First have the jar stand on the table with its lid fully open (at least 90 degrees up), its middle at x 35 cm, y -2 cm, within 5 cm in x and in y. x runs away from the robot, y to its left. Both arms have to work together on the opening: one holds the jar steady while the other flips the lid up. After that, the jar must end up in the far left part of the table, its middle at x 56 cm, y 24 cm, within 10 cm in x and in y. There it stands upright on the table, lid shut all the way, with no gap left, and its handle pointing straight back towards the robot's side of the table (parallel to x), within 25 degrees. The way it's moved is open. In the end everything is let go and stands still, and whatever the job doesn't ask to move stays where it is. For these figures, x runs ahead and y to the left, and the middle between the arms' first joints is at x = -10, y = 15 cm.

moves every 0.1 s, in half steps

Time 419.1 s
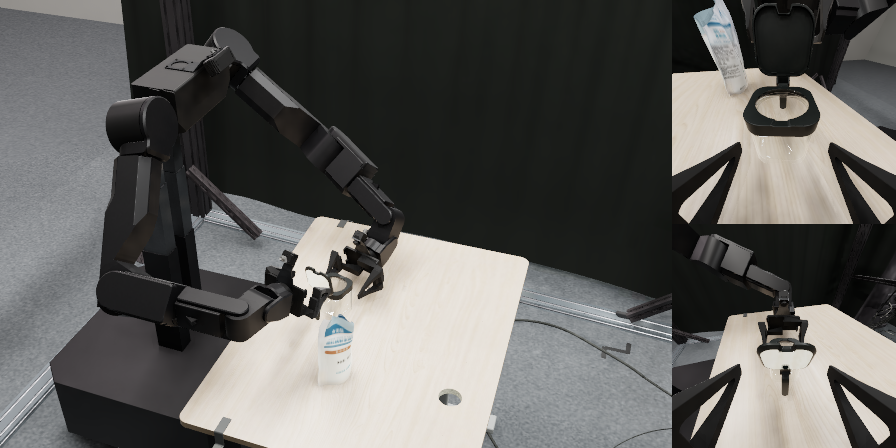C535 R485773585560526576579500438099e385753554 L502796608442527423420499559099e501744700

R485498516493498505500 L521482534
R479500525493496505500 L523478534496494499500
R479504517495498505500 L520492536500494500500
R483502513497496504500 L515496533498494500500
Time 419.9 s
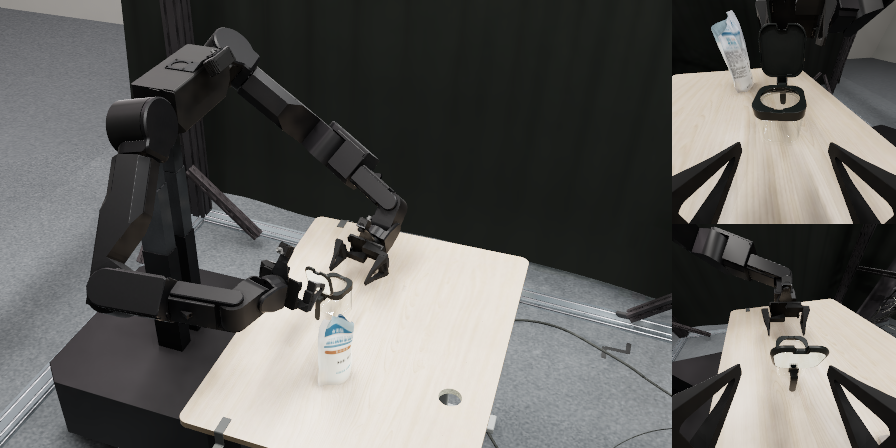C535 R481772587558533575579500439099e382750552 L505793615446527421417500556099e501746710

R488502512497498504500 L514496525500494500500
R490504509e491488492 L511496520
R493502507 L507498515
R495504507 L507498509
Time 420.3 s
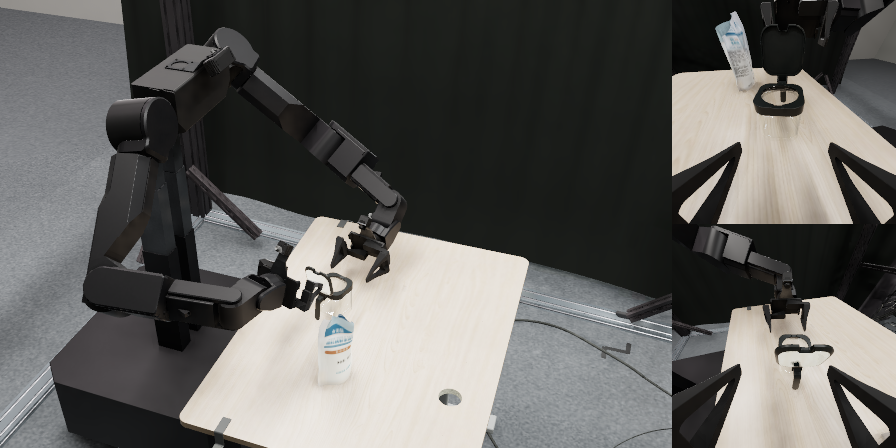C535 R480772588557535575579501439099e381748551 L506793617447527420416500555099e501747714

R497502508 L507496509
R497500508 L509498510
R497502506 L509496510e507492509
R497504504 L507502509
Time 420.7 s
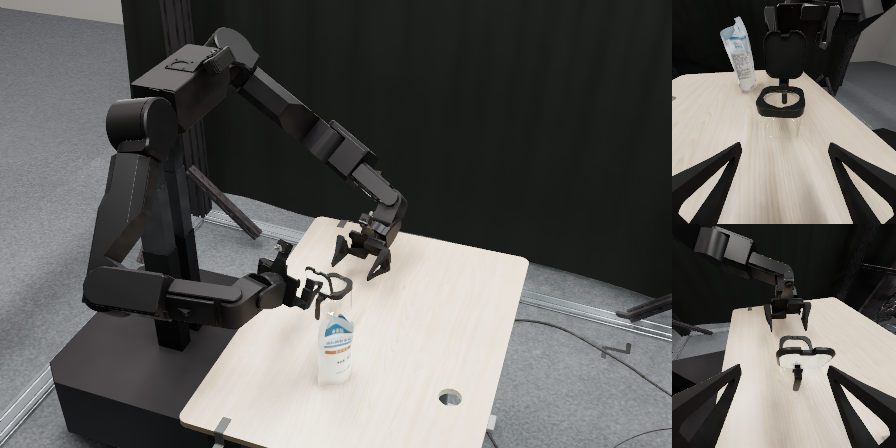C535 R480772589557535575580500440099e381748551 L507792618448526419416499554099e501747714

R498504502 L503506509
hold
L501496496
hold
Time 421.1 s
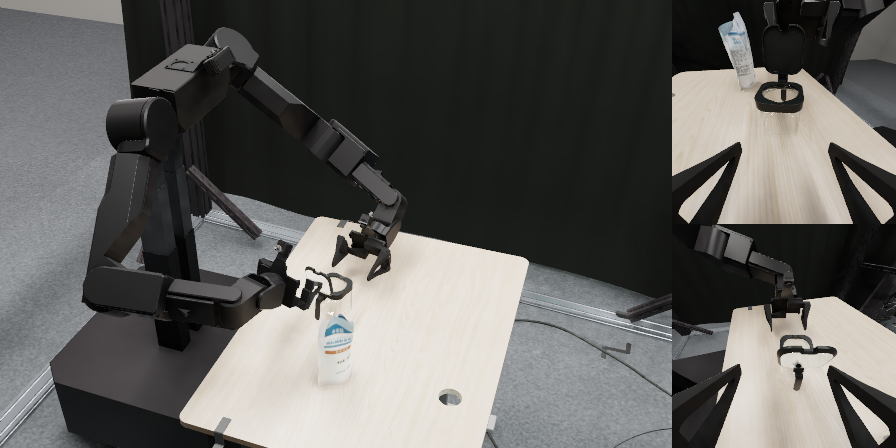C535 R480772589557535575580500440099e381748551 L507793619448527419416499554099e501747715

hold
hold
L502496498
L502496498
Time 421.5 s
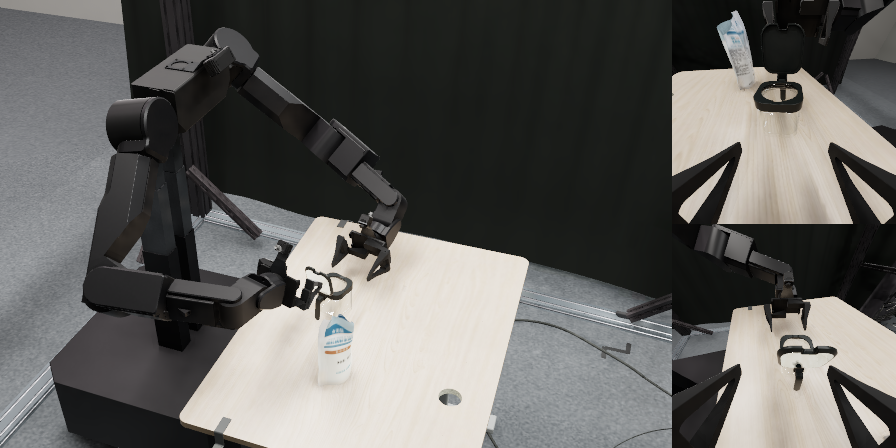C535 R480772589557535575580500440099e381748551 L507793619448527419416500554099e502747715

hold
hold
hold
R507500509496500501500 L501500508500498500500
R513500517493500505500 L503498517502494500500
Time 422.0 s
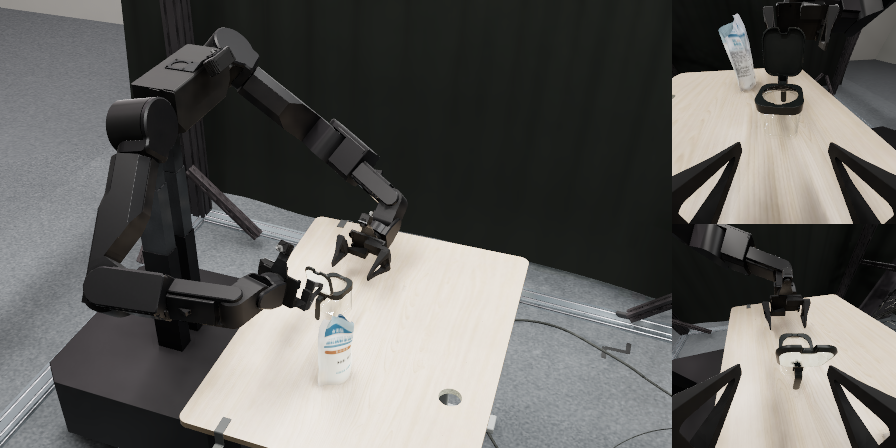C535 R480773589557536574579500439099e381748551 L507792619448527419416500554099e502746715

R519494530491498507500 L509498542502488498500
R527490533487498506500 L513500563500482500500
R529484531487498504500 L513502579502478500500
R527486531489498504500 L510500581502478500500
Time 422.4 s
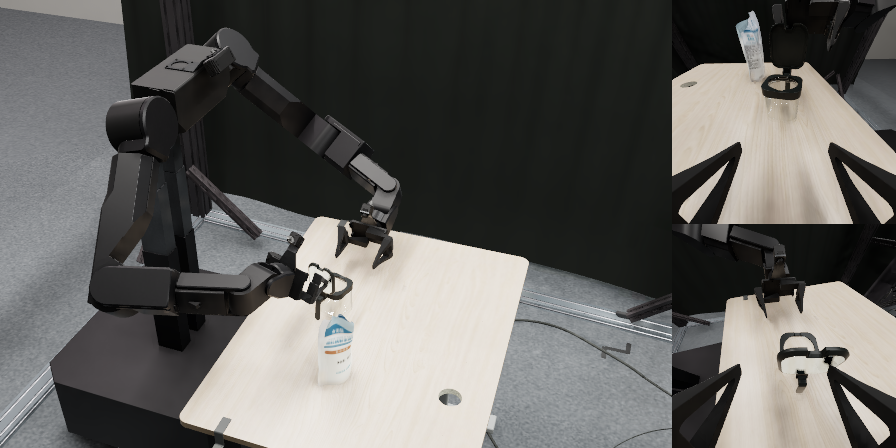C535 R483775594553549569579502438099e385747550 L510791630459530414409499542099e497751730

R520488524494498501500 L505492556498486498500
R522492524494496501500 L505490554500486498500
R526500525489498506500 L508486558500482500500
R527494523491498503500 L506496558500486498500
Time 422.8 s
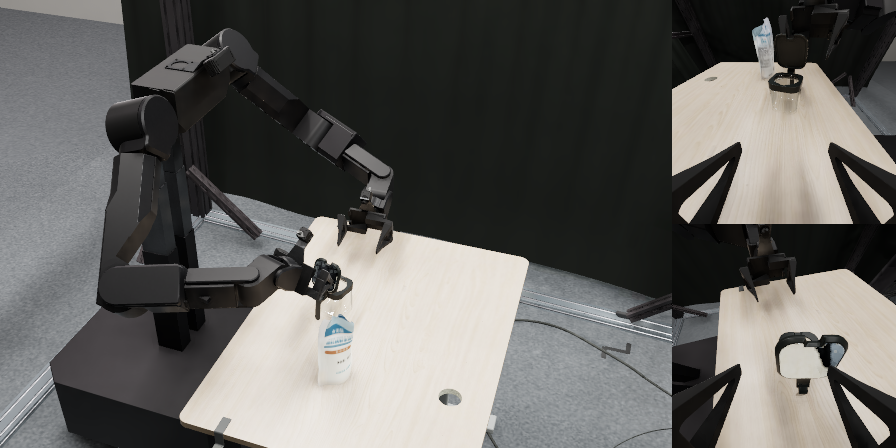C535 R486776597550556566579501438099e389747550 L512789640469531410405500532099e492753744

R528494513494496501500 L509502566502484498500
R531504497491498505500 L511494565502480498500
R532502493493502503500 L505492556502486498500
R530510489495502503500 L507498564502484498500
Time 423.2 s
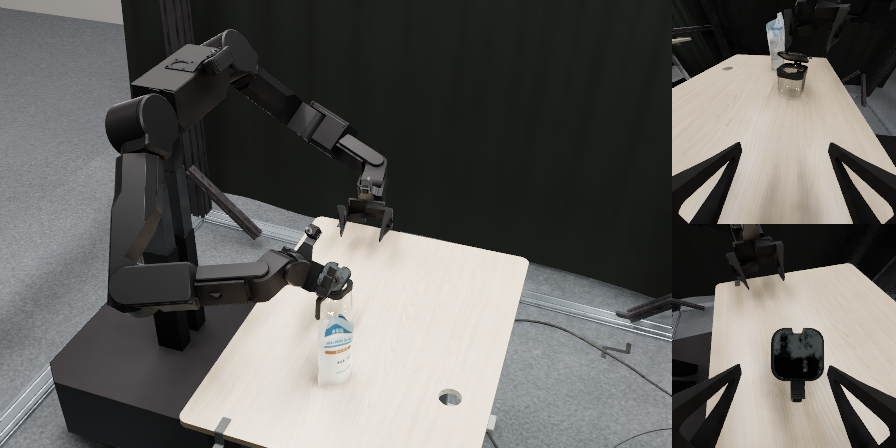C535 R489778598548561563580500439099e394747550 L515789651480533408402500521099e487752756

R527522486493500505500 L512490563500480500500
R529516485495502503500 L504496558502486500500
R522520492 L506502558504486499500
R515528496498502500500 L508494546502486500500
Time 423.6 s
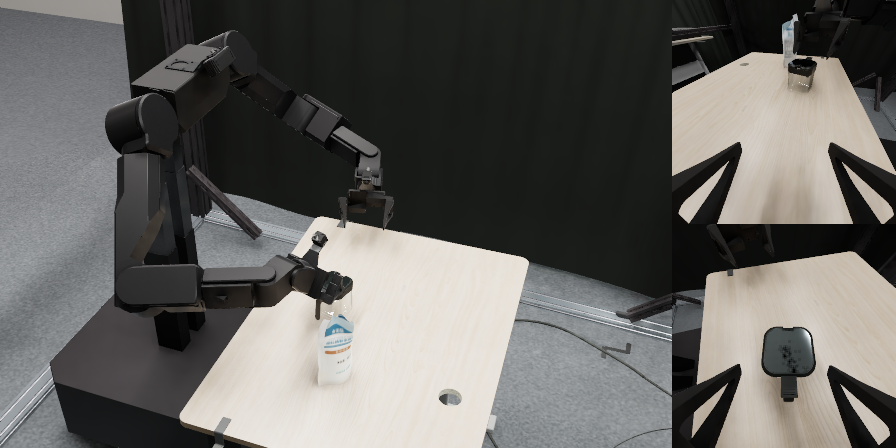C535 R492782596546565561580500440099e397748550 L517788660490534406401500511099e482751764

R512526500 L501494543502490500500
R513522506 L505500531502492498500
R513526508 L501498518
R512526512 L498498514500496500500
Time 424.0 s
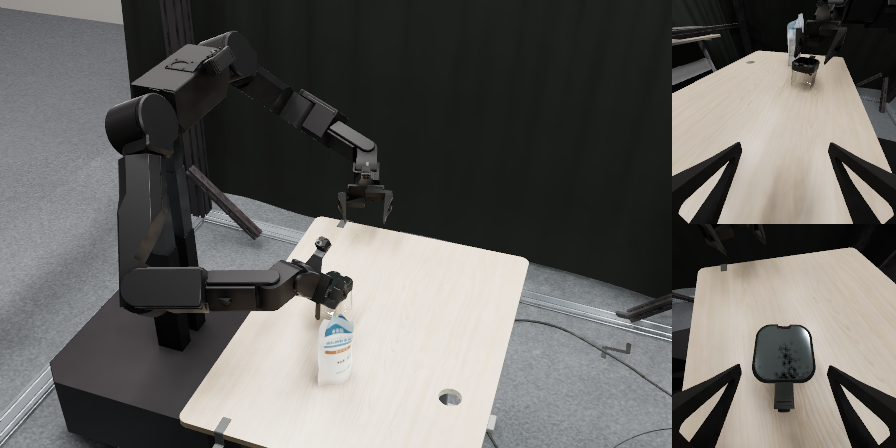C535 R494787596547565560579499439099e399750552 L518787665495534406400500506099e479749769

R510524512 L501502516
R507520507 L501502516
R507518509 L502502513
R507518507 L502502511
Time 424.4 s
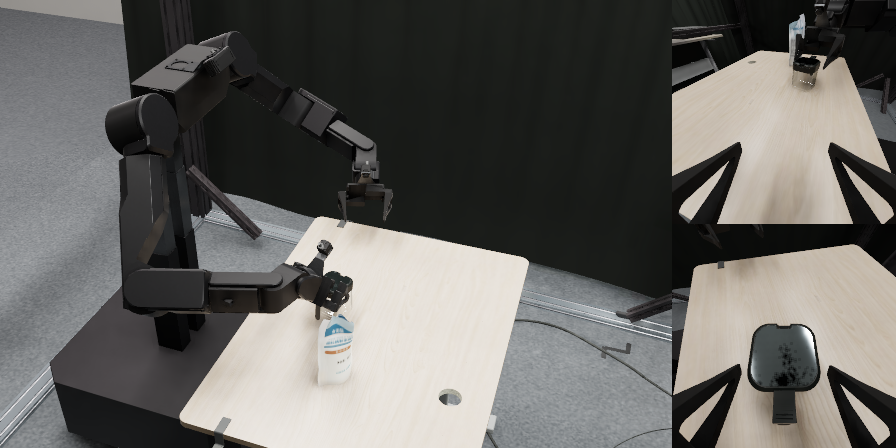C535 R495789597547565560579499439099e400752553 L518787666496535406400500505099e479749770

R509518510 L502502511
R509518510 L501502508
R507512507 L501502508e489506504
R503508505 L499502506
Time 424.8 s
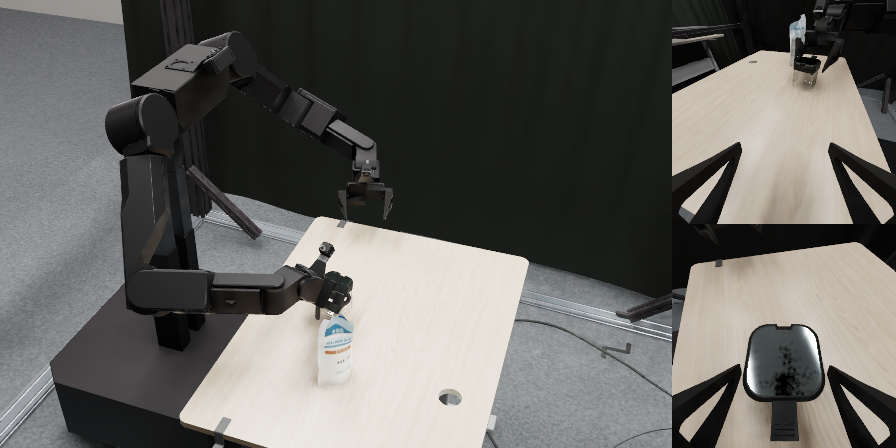C535 R496791598547565560579499439099e401753554 L518787667496534406400500504099e478749771

R502504502
R504504503
R504504503
R504504503
R502502502
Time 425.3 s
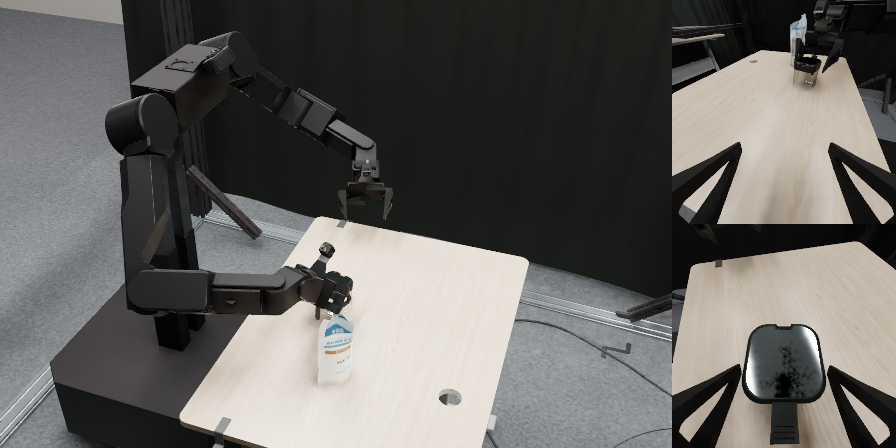C535 R496792599547565560579500439099e401753555 L518787668497535406400500504099e478749771

hold
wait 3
R502500500500500500492
R502500500500500500492
R500500500500500500485
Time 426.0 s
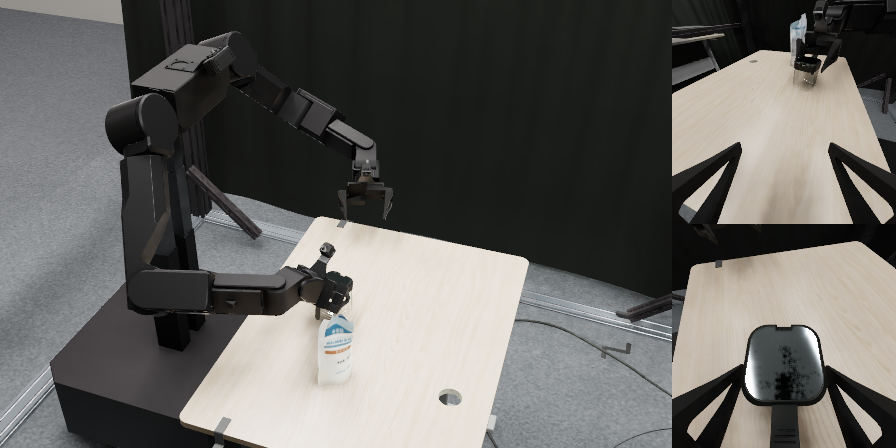C535 R496792599547565560579500439089e401753555 L518787668497535406400500504099e478749771

R500500500498500500485
R500500498498500500485
R500498500500498500485
R500498500500500500485
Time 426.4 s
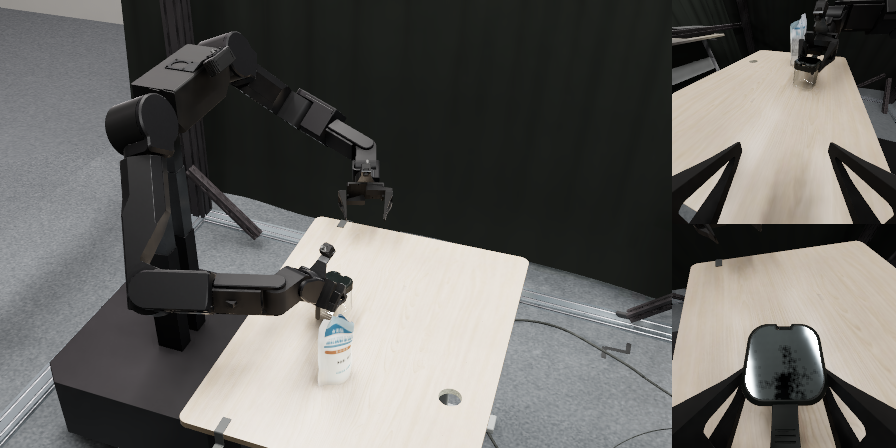C535 R496792599546565560579500439075e401753555 L518787668497535406400500504099e478749771

R502498498500500500492
R502498500500500500492
R508490501500502500492
R513484504500504500490
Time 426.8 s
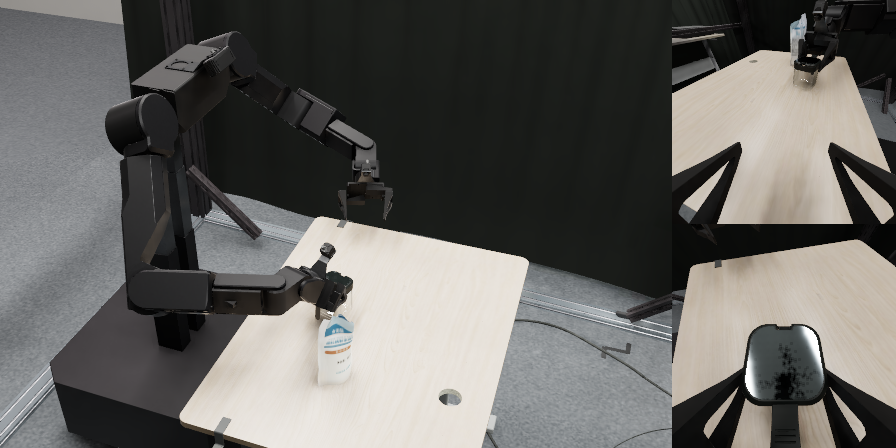C535 R496792599547565560578501438075e401754555 L518787668497535406400500504099e478749771

R530474513500512500490
R549462521500518498490
R563458533501520494490
R574456539501524492490
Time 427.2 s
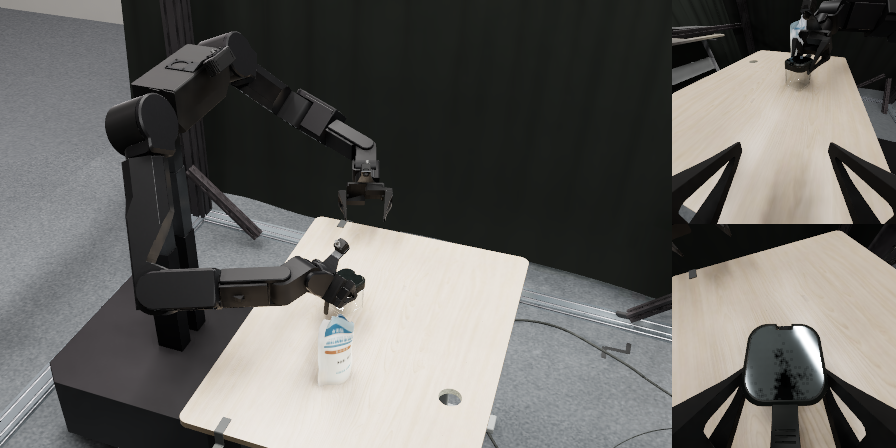C535 R504791601553568550567502426075e405757559 L518787668496535406400500504099e478749771

R565458534502518490490
R568456530502518490490
R576460519499526492490
R569458524504522490490
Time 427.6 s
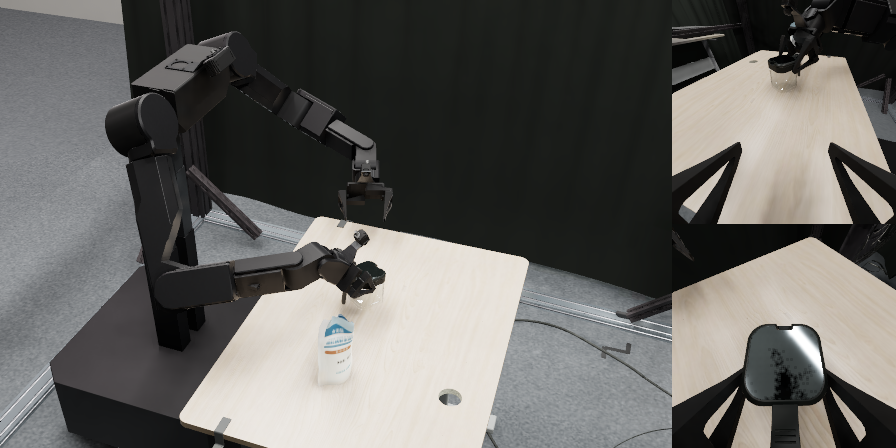C535 R515789605560568541556501417075e411762565 L518787668496535406400500504099e478749771

R568464530503520492490
R574472521499526494490
R568472520501522492490
R566472528503522492490
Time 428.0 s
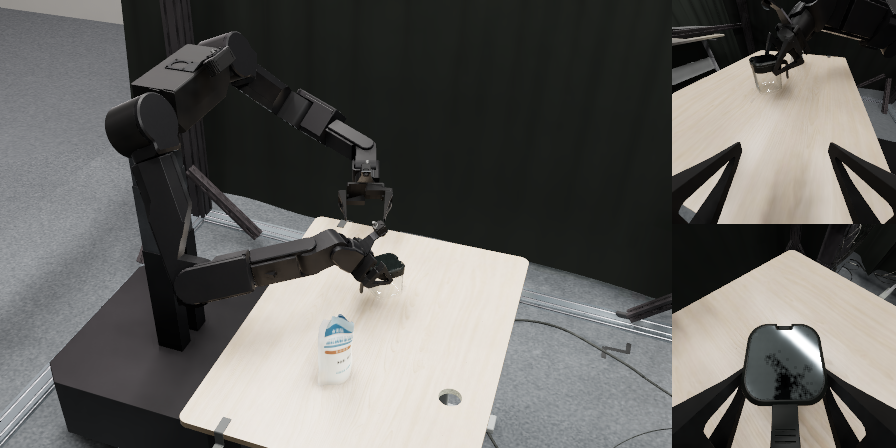C535 R527787611567567531542501409075e420766575 L518787668496535406400500504099e478749771

R572480520501528496490
R565480525503520496490
R568476530501520494490
R574482521499526496490
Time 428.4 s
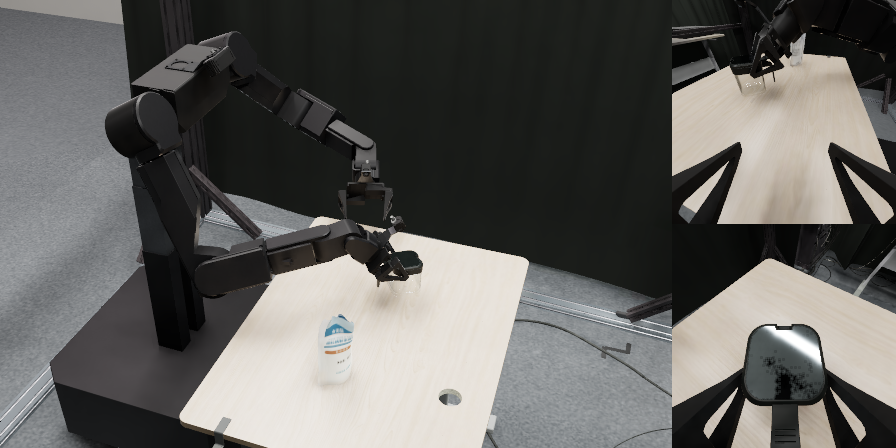C535 R538787614573567517524499403075e429768585 L518787668496535406400500504099e478749771

R565484525503520496490
R566482532501520496490
R571486522501526496490
R565488525503520496490
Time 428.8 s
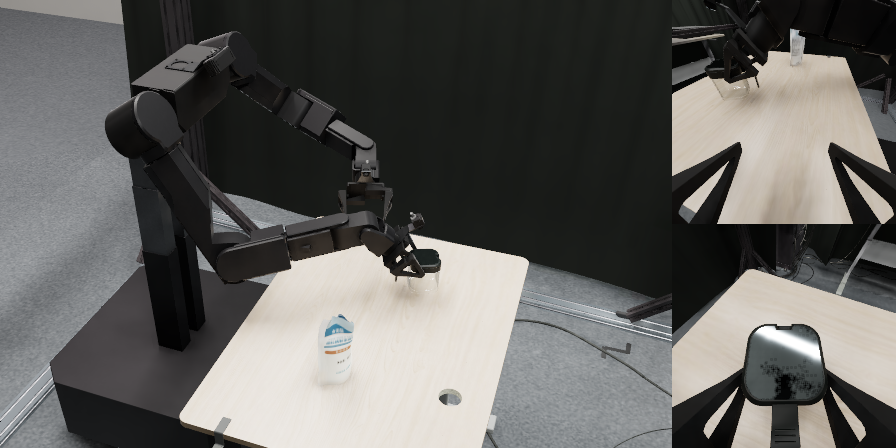C535 R551788619575566503504500400075e441767597 L518787668496535406400500504099e478749771

R560492527500518498490
R556498516498520498490
R552498517500516498490
R544494516500512498490
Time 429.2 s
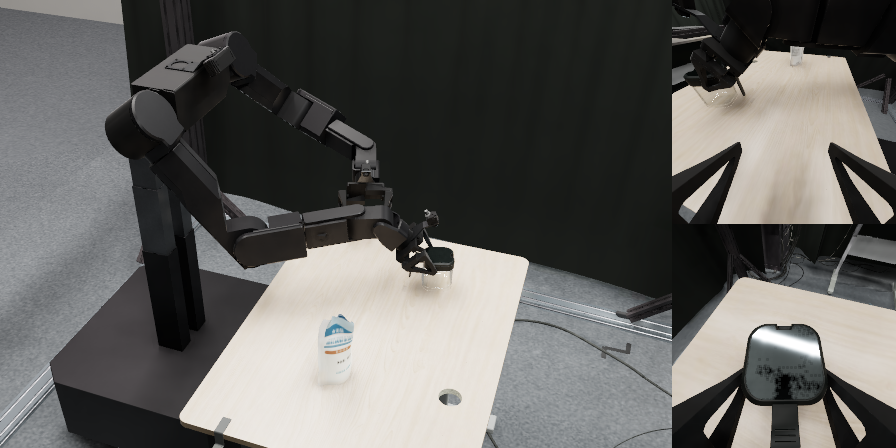C535 R559790623575566494493500400075e449764605 L518787668496535406400500504099e478749771

R530488505498508498490e532472503
R525488498499506496490e529472495
R526488500497504495490
R524492492498508498490
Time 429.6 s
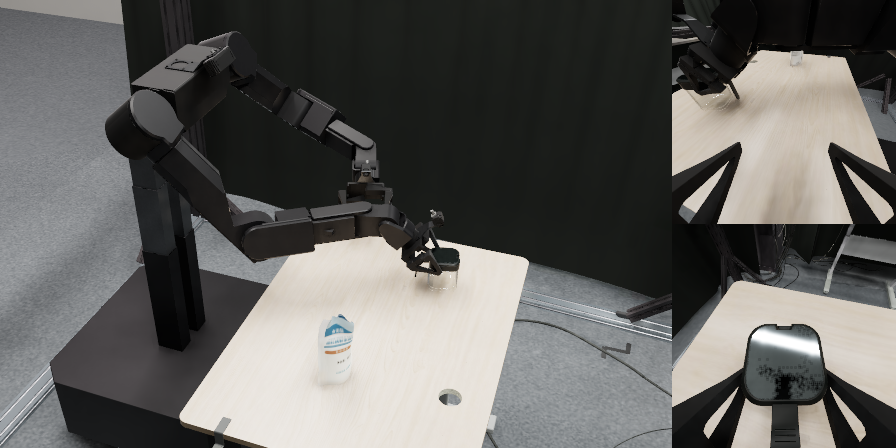C535 R563792624574566489487499401075e454760607 L518787668496535406400500504099e478749771

R522492502500506498490
R522490512
R519490505501504496490
R513494496e516480491
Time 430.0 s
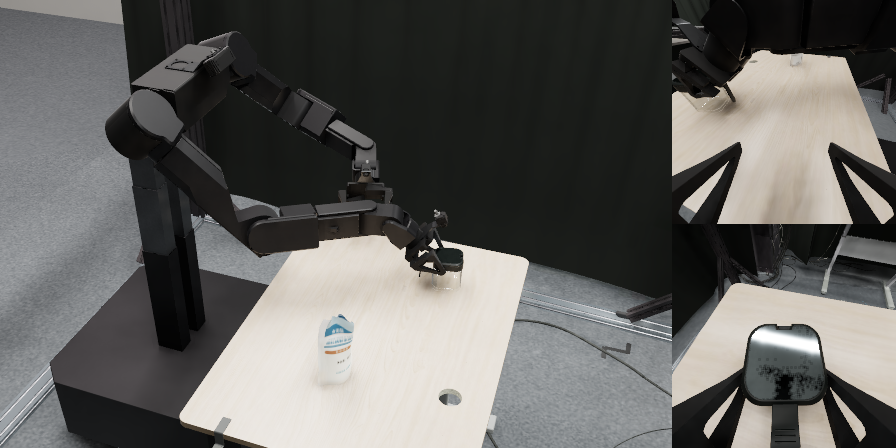C535 R566792625575565487483500401075e456758610 L518787668496535406400500504099e478749771

R507500495e513484486
R505498495496496499490
R503498482
R504498478
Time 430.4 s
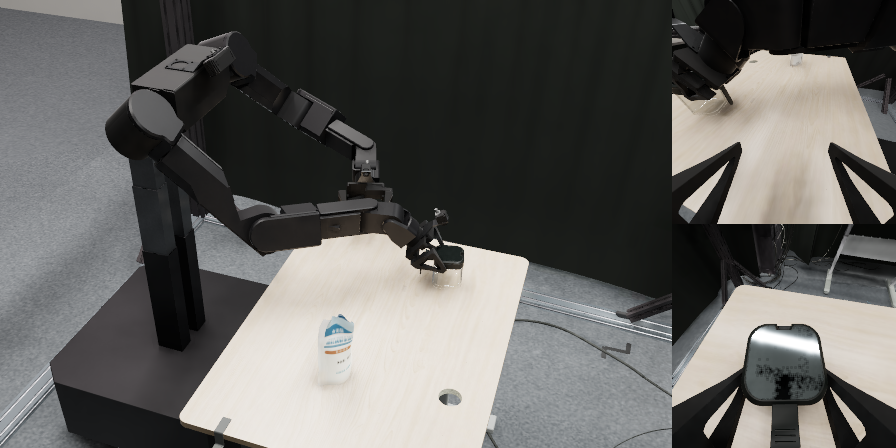C535 R566792628575565489485501401075e457757609 L518787668496535406400500504099e478749771

R503498480
R501498480
R501498480
R503498482
R502498490
R501498496
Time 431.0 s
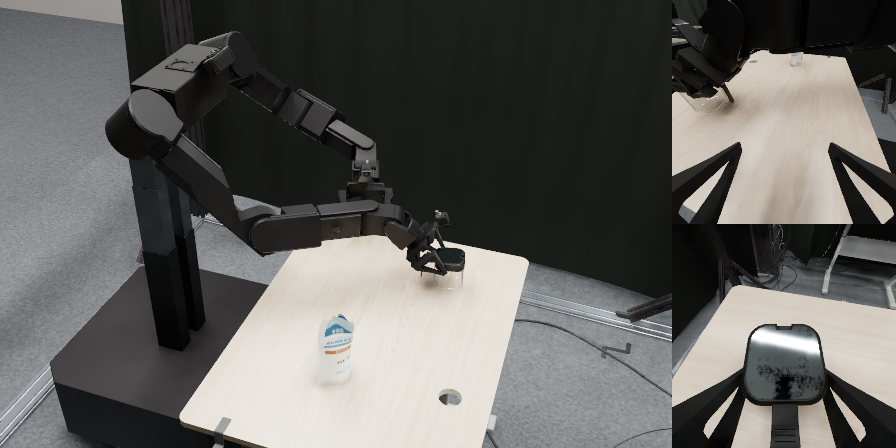C535 R566792625575565488484500401075e458756608 L518787668496535406400500504099e478749771

hold
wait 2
R500498500500500500526
R500498500500500500526
R502498502500500500519
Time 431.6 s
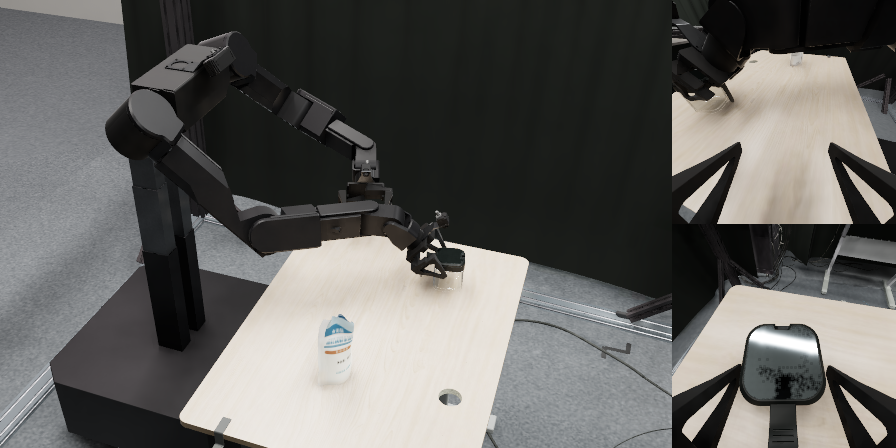C535 R566792625575565488484500401097e457756608 L518787668496535406400500504099e478749771

R501498504
R501498504
R501498504
R499500504
R493490505
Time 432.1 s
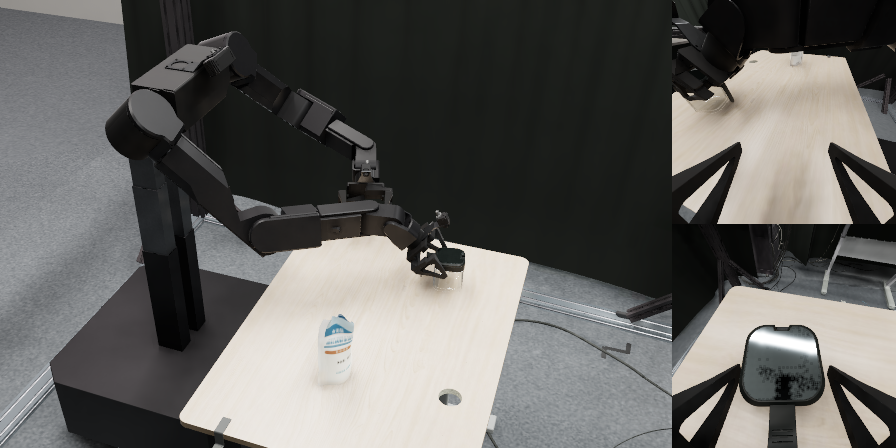C535 R567792625575565488484500401099e458756608 L518787668496535406400500504099e478749771

R485480507
R470464509
R452460508
R431462512
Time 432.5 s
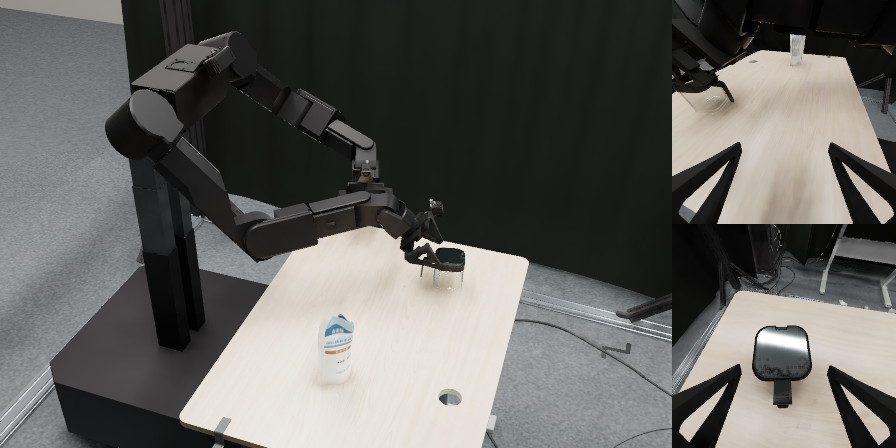C535 R561784625574566487483500402099e454759605 L518787668496535406400500504099e478749771

R422452517e456528460
R433454521499496496500e466518464
R448460517499494496500
R469484515
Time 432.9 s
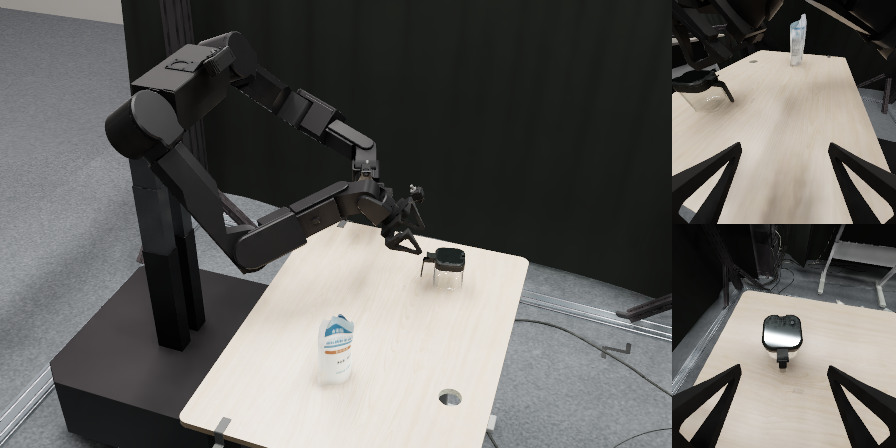C535 R550775628575564488483500401099e449762599 L518787668496535406400500504099e478749771

R484504509
R492514501
R490516498
R490516500
R492516499
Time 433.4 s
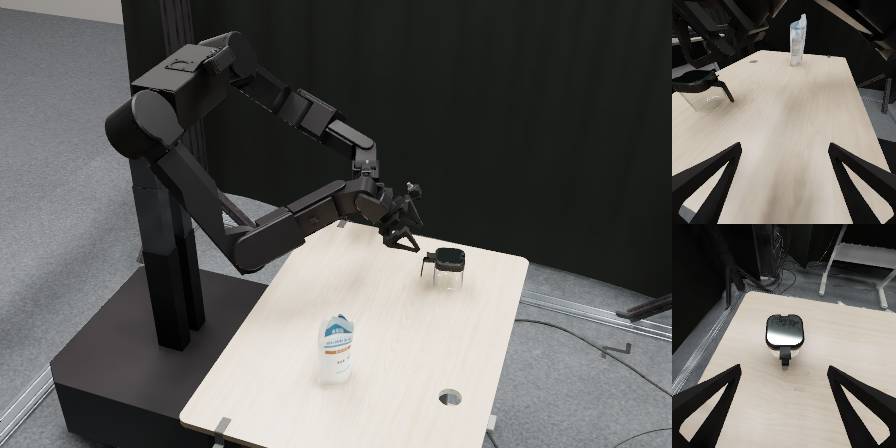C535 R549775628576564488484501401099e448762599 L518787668496535406400500504099e478749771

R494512501
R496506499
hold
hold
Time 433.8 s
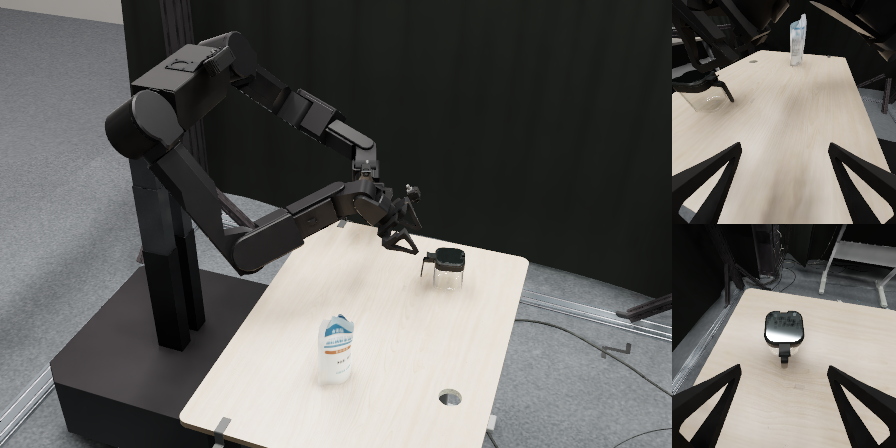C535 R549776628575565488484500401099e448763599 L518787668496535406400500504099e478749771

hold
hold
hold
hold
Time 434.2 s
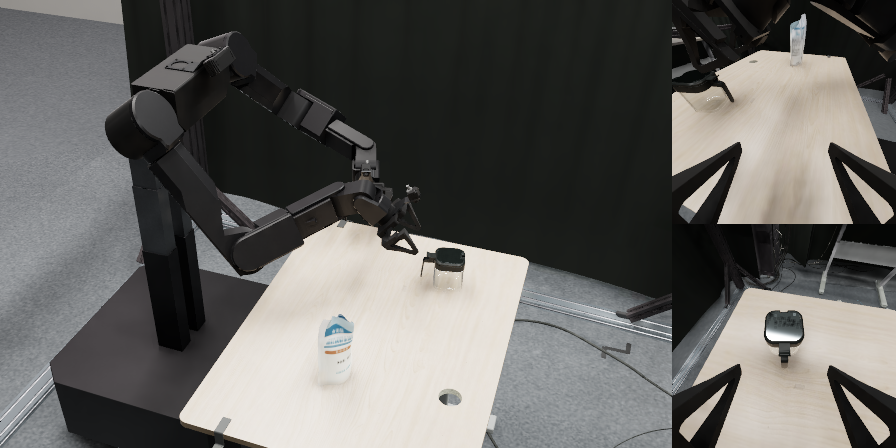C535 R549776628575565488484500401099e447763599 L518787668496535406400500504099e478749771

hold
hold
hold
hold
